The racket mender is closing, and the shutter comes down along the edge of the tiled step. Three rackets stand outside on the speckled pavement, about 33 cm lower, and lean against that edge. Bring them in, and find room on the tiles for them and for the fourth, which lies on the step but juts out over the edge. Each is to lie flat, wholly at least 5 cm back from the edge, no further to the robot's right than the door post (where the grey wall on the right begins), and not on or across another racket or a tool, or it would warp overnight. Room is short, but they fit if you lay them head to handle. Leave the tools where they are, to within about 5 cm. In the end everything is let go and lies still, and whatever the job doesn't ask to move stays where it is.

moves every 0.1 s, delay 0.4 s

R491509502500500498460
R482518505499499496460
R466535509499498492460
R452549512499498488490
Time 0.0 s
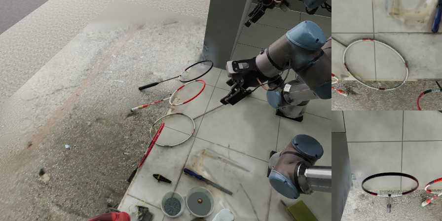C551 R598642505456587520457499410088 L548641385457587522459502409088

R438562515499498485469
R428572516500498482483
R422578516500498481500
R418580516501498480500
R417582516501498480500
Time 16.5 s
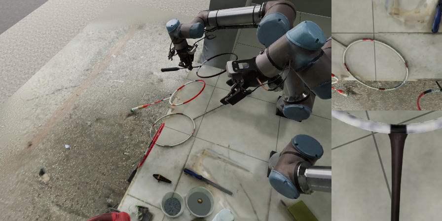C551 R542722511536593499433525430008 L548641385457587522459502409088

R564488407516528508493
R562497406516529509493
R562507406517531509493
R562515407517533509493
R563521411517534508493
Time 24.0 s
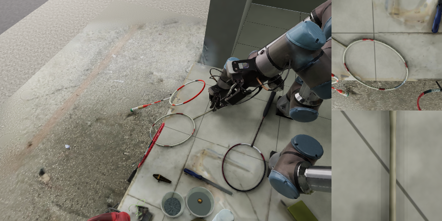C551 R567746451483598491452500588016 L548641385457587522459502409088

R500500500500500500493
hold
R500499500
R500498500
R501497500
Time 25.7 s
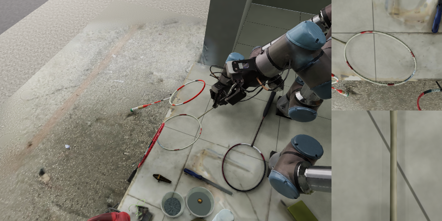C551 R570739452485598487434500575007 L548641385457587522459502409088

R501516490500487500493
R500510491500492500493
R500506494500495500493
R500503496500497500519
R500501498500499500519
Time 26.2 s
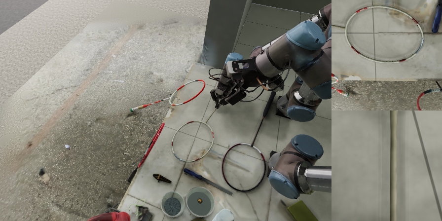C551 R573744452489598484418500557007 L548641385457587522459502409088

R500500499499499500519
R500500500499500500519
R500500500499500500511
hold
hold
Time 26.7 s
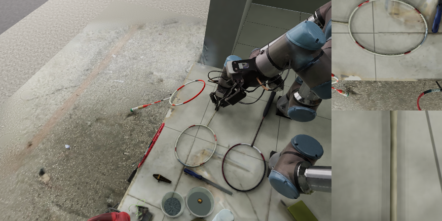C551 R573746451490598484416500554016 L548641385457587522459502409088

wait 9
R501488501
R501475502501499500500
R504456506501495502518
R505440510502490504518
R502424518503483506518
R497411523503477508518
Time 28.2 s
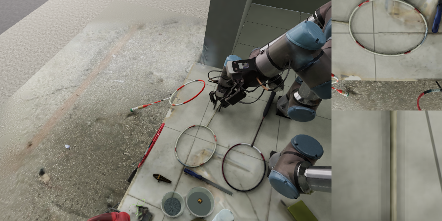C551 R573745451490598483416500554026 L548641385457587522459502409088

R483408530502473508507
R470407534502470507500
R451421539500467504500
R435435541499466501500
R421460542498464497500
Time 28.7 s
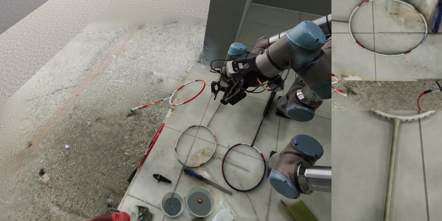C551 R572724455487598484408495540044 L548641385457587522459502409088

R411482541497463495500
R409506537496462494500
R410524533495461493500
R416540529495461493500
R422550526494460494500
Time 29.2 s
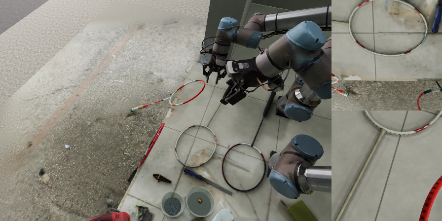C551 R555704468492598480400493506044 L548641385457587522459502409088

R426558524494460494500
R429564522494460494500
R430569521494460494500
R431572520494460495500
R432575519494460495500
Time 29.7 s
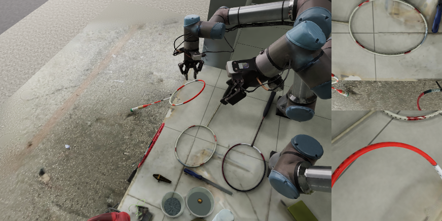C551 R529713478508596475406499466044 L548641385457587522459502409088

R434576519493460496500
R439573518494463496500
R444569516494465497500
R455558513495471498500
R464548510496476499500
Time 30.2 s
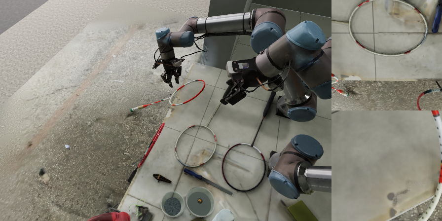C551 R507734485523594476428500430044 L548641385457587522459502409088

R477533506497483499500
R486521504498489499500
R493512502499494499500
R497506500
R499503500
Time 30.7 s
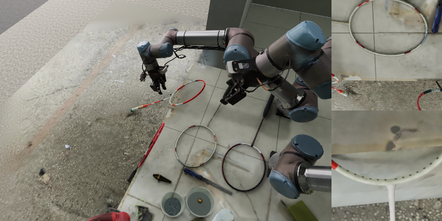C551 R493751490532592480453497412044 L548641385457587522459502409088

hold
hold
hold
hold
hold
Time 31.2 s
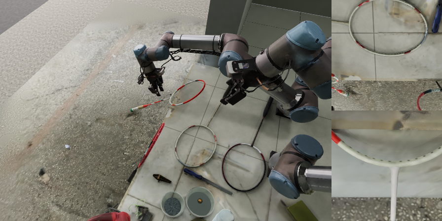C551 R491754490534592481458497409044 L548641385457587522459502409088

hold
R503509498
R507518496
R511529493
R514536491
R513536491
R513534492
R510528493500500501460
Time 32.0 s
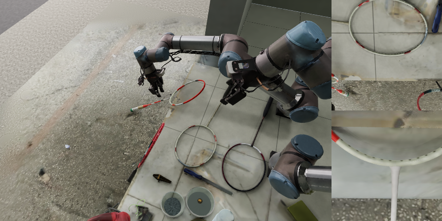C551 R492758490535592481458497409044 L548641385457587522459502409088

R508522494500500501460
R505513496500500501460
R503506498
R501501499500500501468
R499497500500500501482
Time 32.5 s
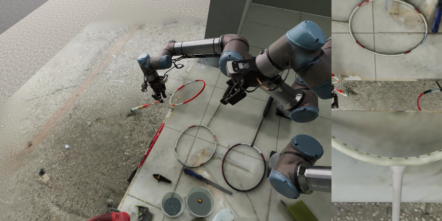C551 R496768487535592481458497409044 L548641385457587522459502409088

R499496501500500501493
R499496501500500500493
R499496501500500500493
R498497501
R498497501
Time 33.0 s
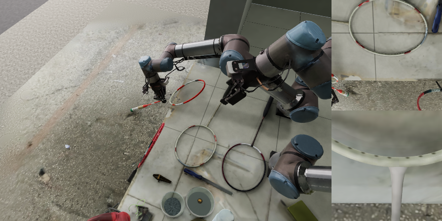C551 R497770486534592481458497409008 L548641385457587522459502409088

R499498501
hold
hold
hold
R496492502500499502493
R492483504499497504493
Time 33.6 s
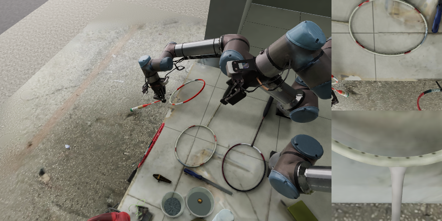C551 R496770487534592481458497409008 L548641385457587522459502409088

R491467505497492507493
R491450506495488511493
R507438499493481515493
R524430492492477518493
R547430481492473520493
R565431473492470522493
R580438466493469522493
R590444462493469523493
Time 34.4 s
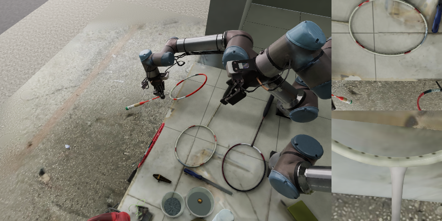C551 R496758487527594480470489405008 L548641385457587522459502409088

R596451459494470523493
R600457457495470522493
R602464456496470522493
R604469455496470521493
R606476454497470520493
